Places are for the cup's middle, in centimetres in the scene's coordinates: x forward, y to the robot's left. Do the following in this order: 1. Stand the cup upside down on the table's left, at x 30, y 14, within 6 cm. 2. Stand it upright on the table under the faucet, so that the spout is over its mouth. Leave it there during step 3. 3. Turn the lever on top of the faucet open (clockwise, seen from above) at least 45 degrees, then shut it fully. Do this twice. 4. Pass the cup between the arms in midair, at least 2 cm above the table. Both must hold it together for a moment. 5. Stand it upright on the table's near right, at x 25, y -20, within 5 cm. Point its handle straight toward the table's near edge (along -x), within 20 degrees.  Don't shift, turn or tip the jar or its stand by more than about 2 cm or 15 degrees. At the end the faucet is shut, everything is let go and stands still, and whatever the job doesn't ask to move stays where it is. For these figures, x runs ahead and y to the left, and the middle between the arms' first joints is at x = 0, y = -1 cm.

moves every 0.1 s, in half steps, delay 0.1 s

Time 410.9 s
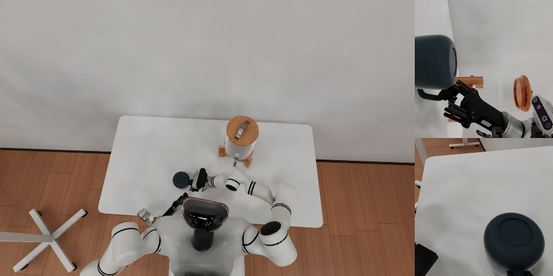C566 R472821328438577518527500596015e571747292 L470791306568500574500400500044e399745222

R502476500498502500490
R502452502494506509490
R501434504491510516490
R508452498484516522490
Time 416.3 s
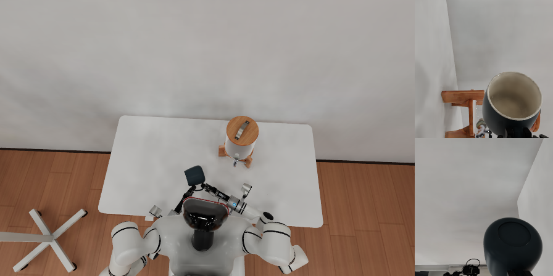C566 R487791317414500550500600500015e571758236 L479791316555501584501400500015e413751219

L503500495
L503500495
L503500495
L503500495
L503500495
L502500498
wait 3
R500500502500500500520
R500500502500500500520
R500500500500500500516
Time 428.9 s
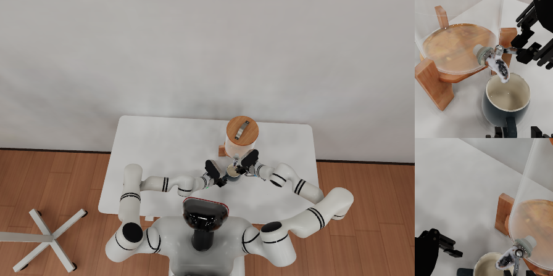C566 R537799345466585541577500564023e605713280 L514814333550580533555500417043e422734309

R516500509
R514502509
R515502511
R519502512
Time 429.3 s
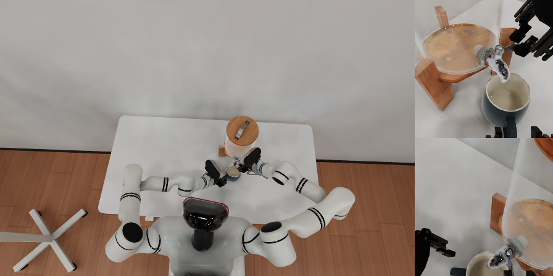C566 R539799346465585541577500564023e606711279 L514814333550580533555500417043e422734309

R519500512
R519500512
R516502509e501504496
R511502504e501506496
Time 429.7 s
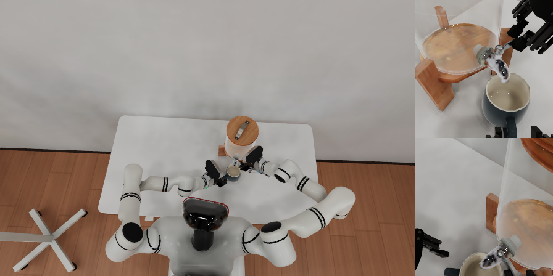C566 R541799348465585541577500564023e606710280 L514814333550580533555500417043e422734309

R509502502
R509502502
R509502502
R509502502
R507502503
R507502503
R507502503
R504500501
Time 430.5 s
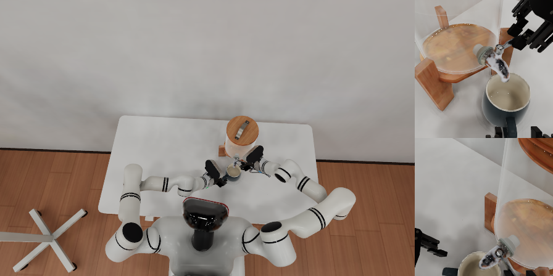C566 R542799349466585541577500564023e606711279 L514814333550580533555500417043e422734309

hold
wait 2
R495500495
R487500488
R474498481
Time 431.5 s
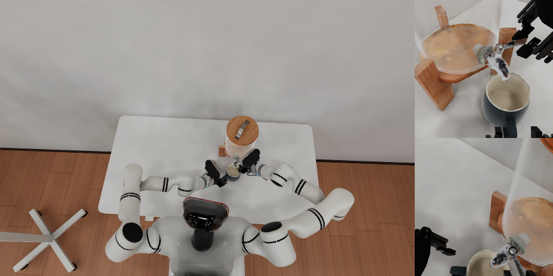C566 R538799345468585542578498563023e605714279 L514814333550580533555500417044e422734309

R454498473
R468498482
R477498488
R493498497
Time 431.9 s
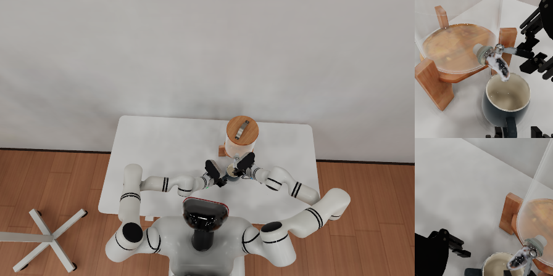C566 R533799341468585542578499563023e604717280 L514814333550580533555500417044e422734309

R500498502
R515498511
R522500516
R512500508e503500493
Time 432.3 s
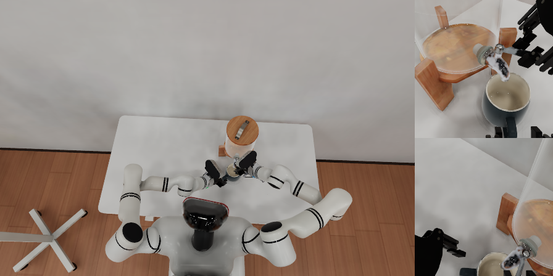C566 R536799343467585541577499564023e605715279 L514814333550580533555500417044e422734309

R508498507e503504493
R508502507
R512502508
R505500503
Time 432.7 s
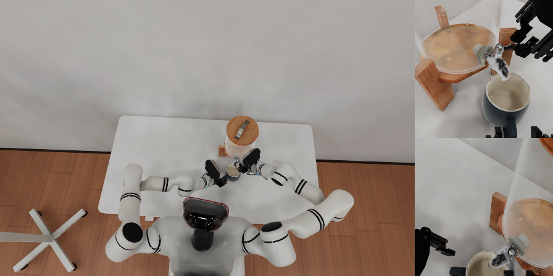C566 R539799346467585541577499564023e605715278 L514814333550580533555500417044e422734309

R500500502
R503500505
R506500507
R506500507
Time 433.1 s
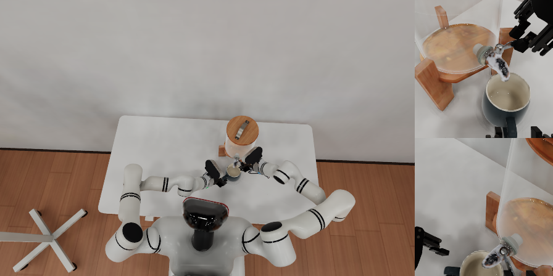C566 R542799348467585541577499564023e606714278 L514814333550580533555500417044e422734309

R503500505
R501498504
hold
hold
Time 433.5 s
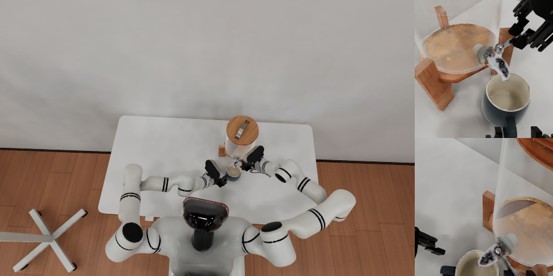C566 R543799349466585541577500564023e606713278 L514814333550580533555500417044e422734309

R496498501
R496498501
R496498503
R496498501
R496498501
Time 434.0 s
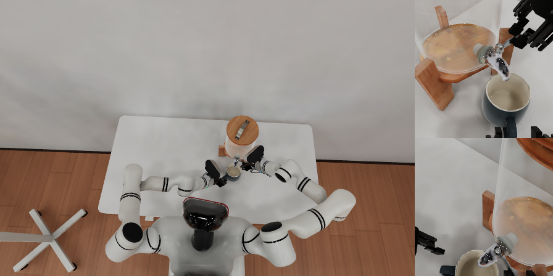C566 R543799349467585541577500564023e606712278 L514814333550580533555500417044e422734309

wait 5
R499488494
R499478486
R508472468493506495500
R517470452488510490500
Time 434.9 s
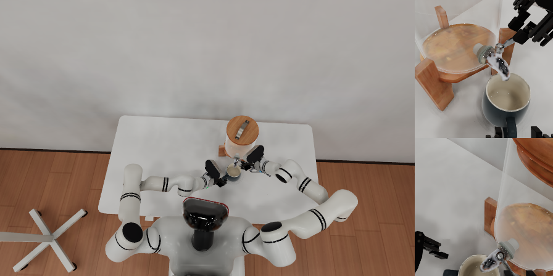C566 R542795347466584542577500563023e606710278 L514814333550580533555500417044e422734309

R510486451484514481500 L502504502
R505506454479520476500 L505508503
R493512455478516474500 L509514506498500502500
R489510455479516476500 L513518505
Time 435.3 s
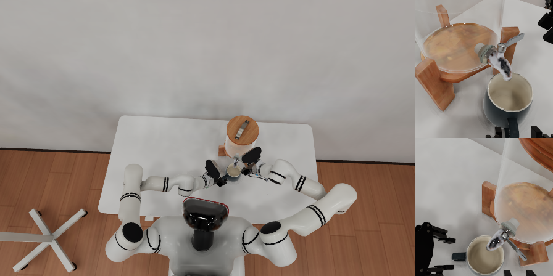C566 R543793338482592534586498552023e604707284 L515815334549580533556500417044e422734309

R492506469487508484500 L511512502
R494506473487506486500e467516538 L510512500
R500510469485510487500e463516538 L511512502
R493508469487508488500 L510512500498500502500
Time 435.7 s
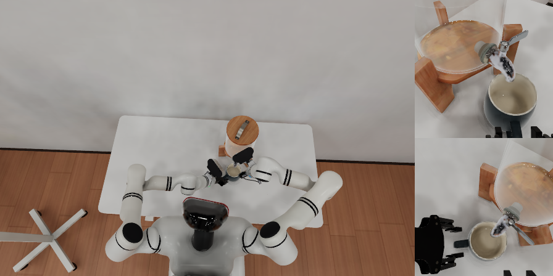C566 R542794333495596526589493544023e596708295 L516817335549581533556500417044e425734309

R497506474489508488500 L508510500
R499506476490506490500 L508510500
R499506478490506490500 L509512502
R501508477490506490500 L510512500
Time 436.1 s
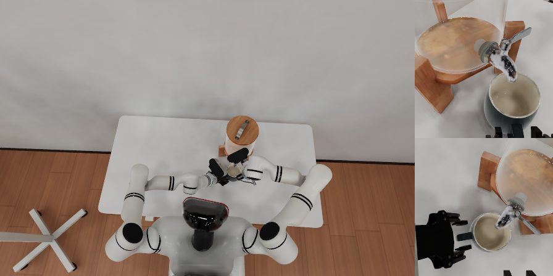C566 R540795329502598520591490539023e590710301 L518819336548581533556501417044e427735309

R499506478490506490500 L509512502498502500500
R502504481492504493500 L506508501
R503502487 L504502499
R506504491 L503502495
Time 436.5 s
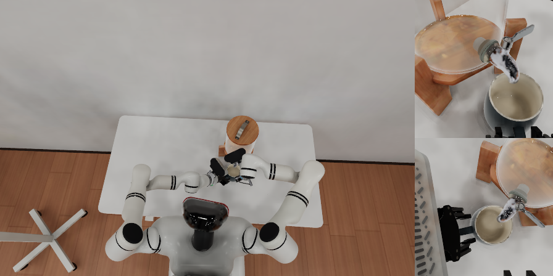C566 R540795327507598516592488536023e585710305 L519821337548582532555500417044e429735309

R506504491 L502502498
R506502491
R507502492
R505502495
R504502497
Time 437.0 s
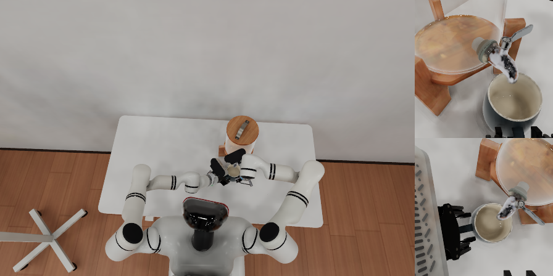C566 R540795326508599515592487536023e585710305 L519821336548582532555500417044e429735309

hold
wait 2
R500500498500500500512 L502502500500500500460
R500500498500500500512 L502504500500500500460
R500500500500500500508 L502504500500500500470
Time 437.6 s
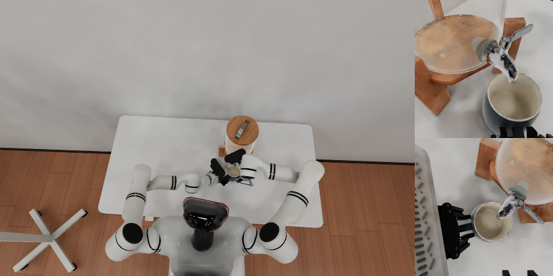C566 R540796326508599515592487536030e585710305 L519821336548582532555500417023e429735309

L500502500500500500486
L500502500500500500486
L500502500500500500486
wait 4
L498496498
L498490498
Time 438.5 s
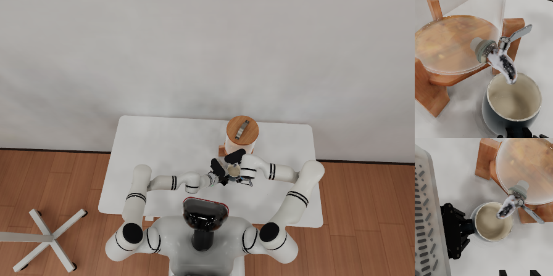C566 R540796326508599515592487536035e585710305 L520822336548582532555500416015e429735309

L501486484
L506484472
L513486452
L516490439
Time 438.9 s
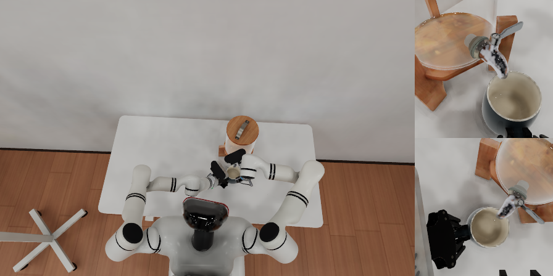C566 R540796326508599515592487536035e585710305 L519821333547582532556500417015e429736308

R500504500 L516476438500510498490
R500508500 L513460446502516498490
R498516500 L508454468504516497490
R498524500 L501458484504516497490
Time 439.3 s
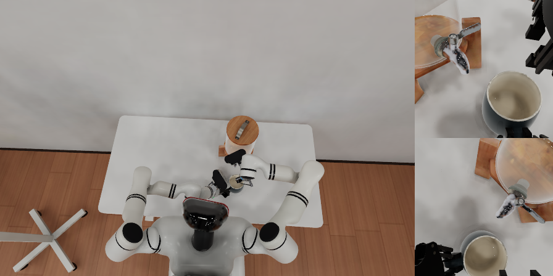C566 R541797326508599515592487536035e585711305 L521816319550582528549499413015e429737307

R498534498 L502472498502510498490
R496538499 L503486505
R496524501 L506492507
R496520503 L505492505
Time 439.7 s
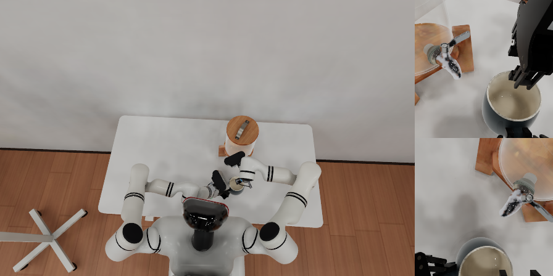C566 R540803326508599514592487536035e585715304 L520813317551582525545499411015e427734309

R499524504 L505492505
R498524500 L505492505
R498518500 L505494503e501508496
R498514502 L504496501e501510494
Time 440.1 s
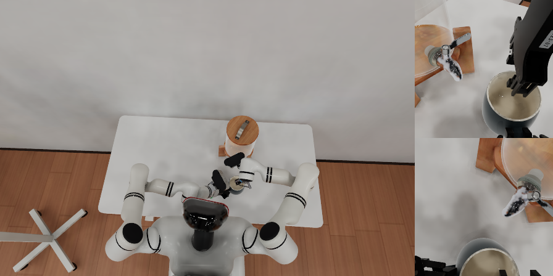C566 R541807326508599515592487536035e584717303 L521812318552582525544500410015e427734309

R501514504
R498514502
R498516502
R498512502
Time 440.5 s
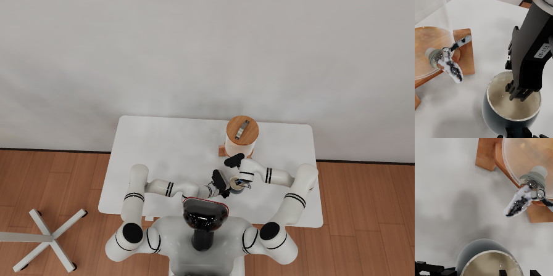C566 R541810327508599515592487536035e584719303 L521812318552581526545500410015e427735309

R498504502
hold
Re499510496
Re499510496
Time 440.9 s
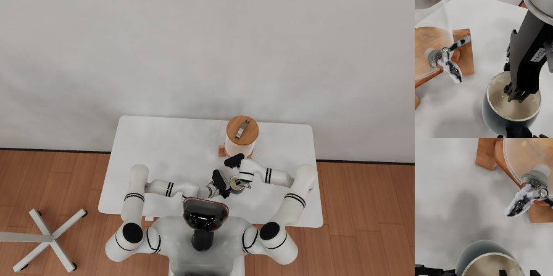C566 R541811327508599515592487537035e584720303 L521812318552581526544500410015e427735309

hold
hold
hold
R502506500498500500465
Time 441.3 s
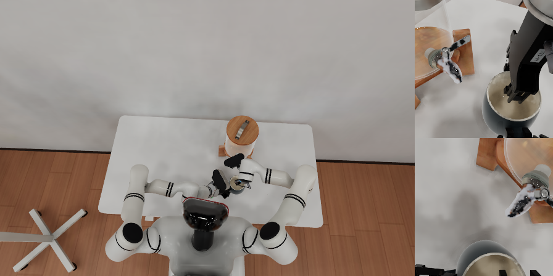C566 R541811327508599515592487537035e584721302 L521812318552581526544500410015e427735308

R504510501498502502465
R504510497498502502478
R502506498498500500494
R502502500500500500494
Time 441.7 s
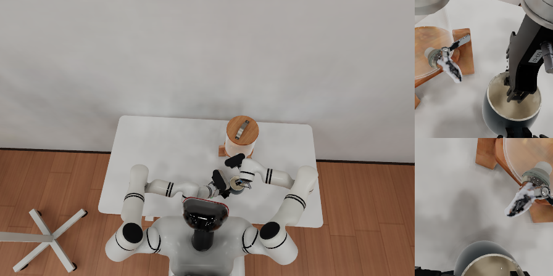C566 R541813327507599514592488536008e585721302 L521812318552582525544500410015e427735308

R502502500500500500494
hold
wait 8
L500500500500500500522
L500500500500500500522
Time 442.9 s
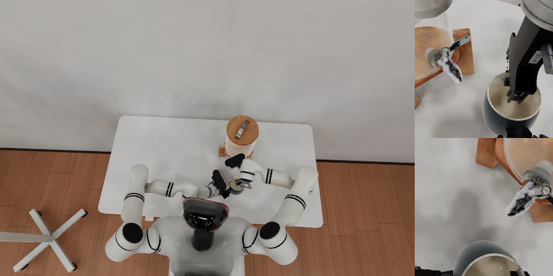C566 R541813327507599513592488536007e585722301 L521812318552581526544500410017e427735308

L498500500500500502518
R496498501 L494504499
R496498501 L496504499
R496498501
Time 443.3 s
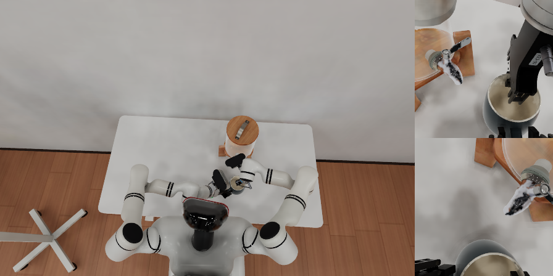C566 R542813327508599513593488536007e585722301 L522811318552581526544500410036e427735309

hold
L493492497
L489484494
L485478497
L479476498
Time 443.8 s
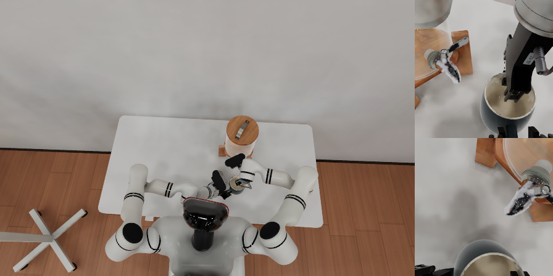C566 R541813327507599513592488536007e585722301 L520809316552582525544500410036e426734309

L479478498
L478480501
R500500500500496500494 L478484501
R500500500500492500494 L476488501
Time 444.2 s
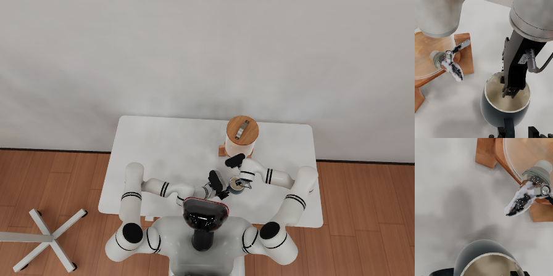C566 R541813327507599513592488537007e585721301 L517805315552582525544500410036e423732310

R500502500500484500494 L478490501
R502506500500474500494 L478492503
R502506500500468500494 L480494504
R504506499502466500494 L480494504
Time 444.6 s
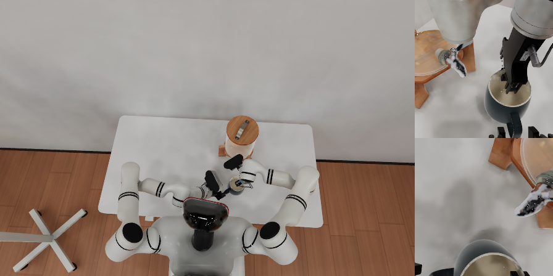C566 R540813327505599514586488550007e586720301 L513803315552582525544500410036e420731310

R502506500502466500494 L480494502
R504506499500466500494 L482496502
R504506501500466500494 L484498503
R504508499500466500494e512504487 L484498503
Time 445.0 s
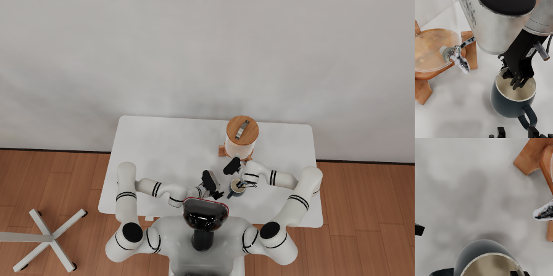C566 R540814327501599516570488571007e588719300 L510802314552582525544500410036e416730309

R502508498500466500494e512506487 L486496503
R502508498500468500494 L486496503
R502506498500466500494 L490498502
R504506497500466498494 L495500503
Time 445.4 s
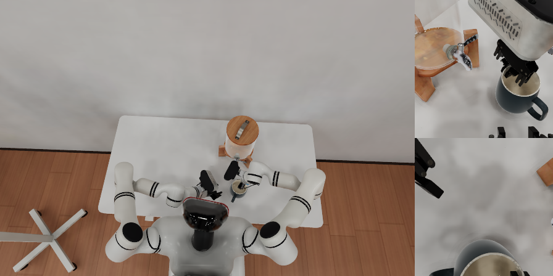C566 R540815327497599516549487586007e591718298 L508801314552582526544500410036e414729309

R504506499500466500494
R502506500500466500494
R502508500500468500494
R504508497500466500494e507502492
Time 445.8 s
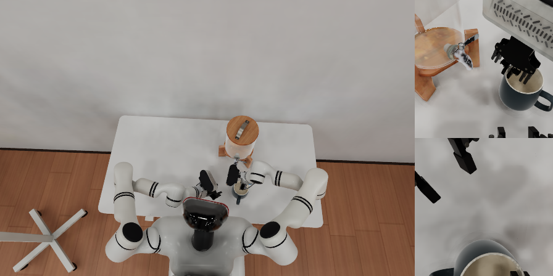C566 R540816327493599515525487596007e592716297 L507801315552582526544500410036e414729309

R502512502500478500494e504510491
R504518499500494500494
R501518496498496500494
R501518496498494500494
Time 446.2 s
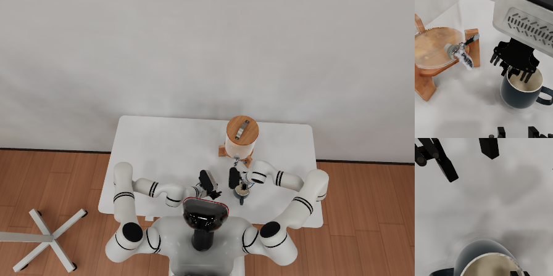C566 R540818327491599515512487598007e593717296 L507801315552582526544500410036e414729309

R501518496
R499518494500496500494
R499514496
R502508498
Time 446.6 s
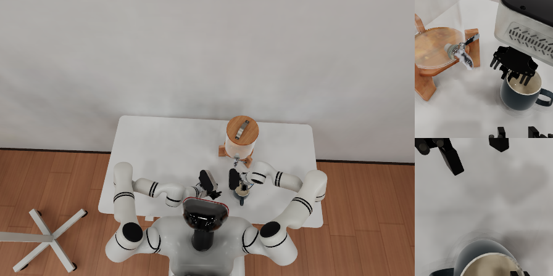C566 R540821327491599514509487599007e592719296 L507801315552582526544500410036e414729309

R502504498
R504504497
R504504497
R504504497
hold
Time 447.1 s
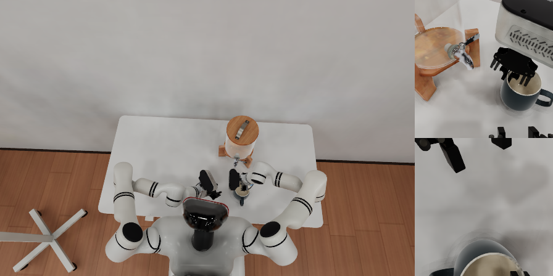C566 R540822327491599514508487599007e592719296 L507801315552582526544500410036e414729309

hold
R502502500500500500524
R502502500500500500524
R502500500500500498519
hold
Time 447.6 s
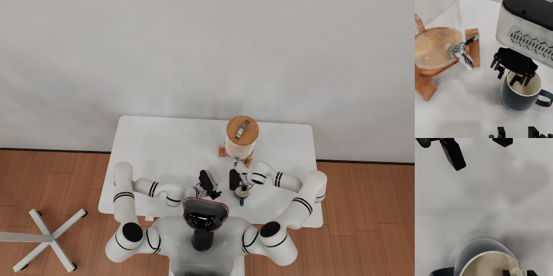C566 R540822327491599514508487599028e592719296 L507801315552582526544500410036e414729309

hold
hold
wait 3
R502490498
R501480496
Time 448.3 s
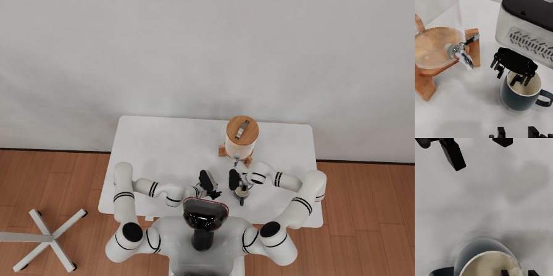C566 R540822327491599514508487599030e592718296 L507801315552582526544500410036e414729309

R505452495
R509432492
R512426491
R514430491
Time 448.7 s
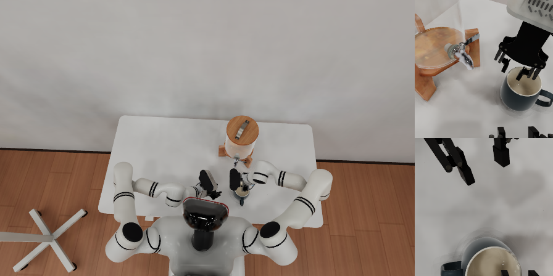C566 R540812324490599513508487599030e594713296 L507801315552582526544500410036e414729309

R509458496e514478489
R507486503e507500492
R505502497
hold
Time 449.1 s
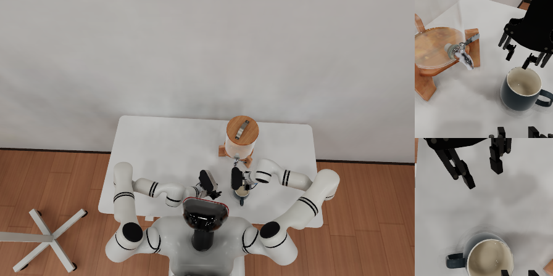C566 R542805324491599514508487599030e596708295 L507801315552582526544500410036e414729309

hold
hold
hold
hold
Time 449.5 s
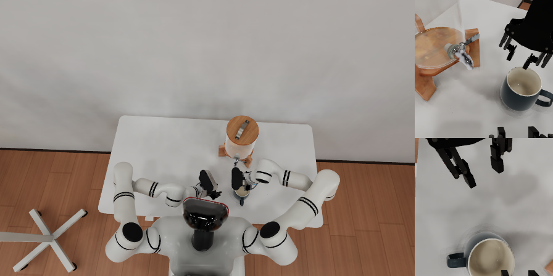C566 R542805324491599514508487599030e597708294 L507801315552582526544500410036e414729309

hold
hold
hold
hold
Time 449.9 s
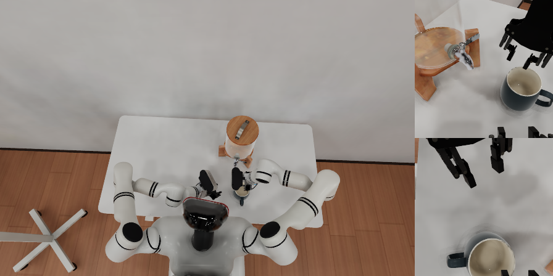C566 R542805324491599514508487599030e597708294 L507801315552582526544500410036e414729309

hold
hold
hold
hold
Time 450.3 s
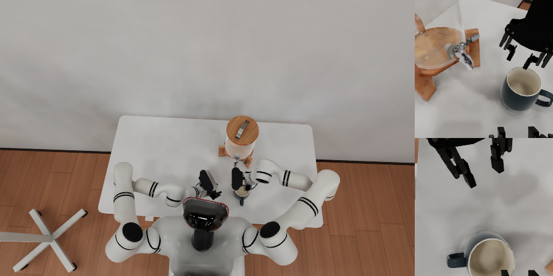C566 R542805324491599514508487599030e597708294 L507801315552582526544500410036e414729309

done
